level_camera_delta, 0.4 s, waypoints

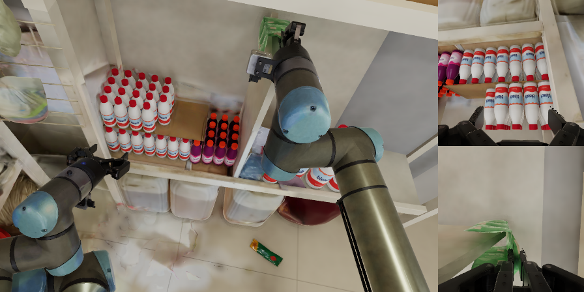R 208 407 559, 10 24 97, 3 -97 24, 9. L -209 740 421, 20 54 82, -97 0 24, 87. Camera 1469, 11 84 53, 99 -13 0

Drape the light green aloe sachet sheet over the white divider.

R499525490471500503491
